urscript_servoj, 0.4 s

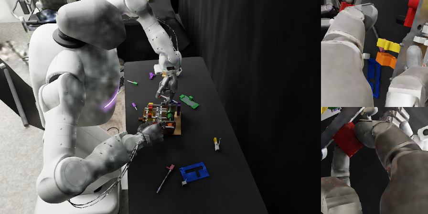R joints 43 -83 9 126 -85 -34 -7, 317 -124 187, 17 77 -61, -98 21 -2, 17, tips -43 -82 195, -41 -106 195, -24 -78 97, -5 -82 91, 16 -87 80. L joints 112 -24 -53 83 -1 29 -6, 356 39 190, -74 -57 -37, 44 1 -90, 47, tips -50 67 199, -48 123 199, -25 77 99, -5 79 94, 14 83 85. Camera 259 -829 1058, 8 68 -73, 99 -12 0
servoj([0.7559, -1.4510, 0.1602, 2.1986, -1.4840, -0.5890, -0.1208]) # right
rq_move(210) # right
set_thumb([-0.043, -0.082, 0.195]) # right
set_index([-0.041, -0.106, 0.195]) # right
set_middle([-0.024, -0.078, 0.097]) # right
set_ring([-0.005, -0.082, 0.091]) # right
set_little([0.016, -0.087, 0.080]) # right
servoj([1.9475, -0.4113, -0.9185, 1.4500, -0.0183, 0.5016, -0.0964]) # left
rq_move(126) # left
set_thumb([-0.050, 0.067, 0.199]) # left
set_index([-0.048, 0.123, 0.199]) # left
set_middle([-0.025, 0.077, 0.099]) # left
set_ring([-0.005, 0.079, 0.094]) # left
set_little([0.014, 0.083, 0.085]) # left

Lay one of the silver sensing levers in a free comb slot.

servoj([0.7544, -1.4014, 0.1495, 2.2166, -1.5515, -0.5872, -0.2034]) # right
rq_move(255) # right
rq_move(120) # left
